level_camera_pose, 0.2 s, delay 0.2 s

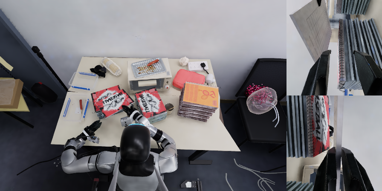R -134 860 437, -74 18 65, -5 -98 21, 5. L -283 922 362, 70 -2 72, 2 100 1, 31. Camera 1037, -1 86 52, 100 2 0
R467715359426518565495402521005 L429731340570498572502600501031

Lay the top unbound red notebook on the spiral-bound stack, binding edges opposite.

R455718368437519575493402519000 L420734343551498586501600501032
